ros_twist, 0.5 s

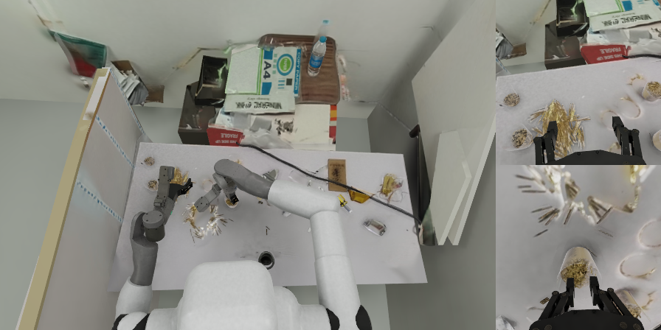R 429 31 76, 0 0 -100, 82 58 0, 20. L 469 215 198, 80 -14 -59, -16 -99 1, 72. Camera 74 -16 1253, 39 -2 -92, -4 -100 1

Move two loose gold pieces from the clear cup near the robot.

right_twist: {linear: {x: -0.003, y: -0.007, z: -0.006}, angular: {x: -0.01, y: 0.01, z: 0.05}}
right_gripper: {position: 0.019}
left_twist: {linear: {x: 0.000, y: 0.000, z: 0.000}, angular: {x: 0.00, y: 0.00, z: 0.00}}
left_gripper: {position: 0.072}
